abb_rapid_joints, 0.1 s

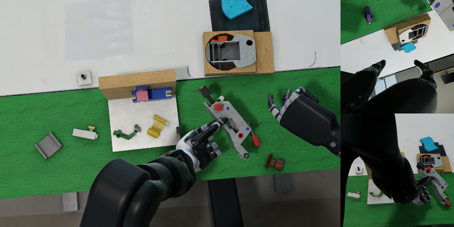R joints -75 -78 97 -18 -47 7 -21, 457 -237 188, 71 8 -70, 16 95 27, 53, tips 6 88 175, 8 158 188, -6 94 121, -25 98 124, -43 98 120. L joints -124 2 -141 -15 131 -14 -6, 426 -101 136, 61 -79 -5, 11 14 -98, 39, tips 4 111 164, 5 173 168, 14 113 108, 34 116 106, 51 119 104. Camera 306 23 1218, 13 -1 -99, -5 -100 0
T_ROB_R: MoveAbsJ [-75.3,-78.5,97.0,-18.4,-47.1,7.3,-21.2], vmax, fine, tool0;
T_ROB_R: g_MoveTo 53.3;
T_ROB_R: Set_thumb [6.3,88.2,174.5];
T_ROB_R: Set_index [7.7,158.3,187.8];
T_ROB_R: Set_middle [-6.4,94.3,120.6];
T_ROB_R: Set_ring [-24.6,97.7,123.7];
T_ROB_R: Set_little [-42.9,98.4,120.0];
T_ROB_L: MoveAbsJ [-124.4,2.0,-140.6,-15.4,131.1,-14.0,-5.6], vmax, fine, tool0;
T_ROB_L: g_MoveTo 38.5;
T_ROB_L: Set_thumb [4.4,111.2,164.2];
T_ROB_L: Set_index [5.0,173.0,168.0];
T_ROB_L: Set_middle [13.9,112.7,108.3];
T_ROB_L: Set_ring [34.5,115.7,106.2];
T_ROB_L: Set_little [51.2,119.4,104.3];

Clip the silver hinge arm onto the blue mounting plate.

T_ROB_R: MoveAbsJ [-75.0,-78.5,97.5,-18.2,-47.4,6.2,-21.0], vmax, fine, tool0;
T_ROB_R: g_MoveTo 60.3;
T_ROB_R: Set_thumb [6.3,89.0,174.3];
T_ROB_R: Set_index [7.8,157.8,187.8];
T_ROB_R: Set_little [-42.9,98.4,119.9];
T_ROB_L: MoveAbsJ [-124.6,2.1,-140.5,-15.3,131.0,-14.1,-5.6], vmax, fine, tool0;
T_ROB_L: g_MoveTo 0.0;
T_ROB_L: Set_index [5.0,172.9,168.0];
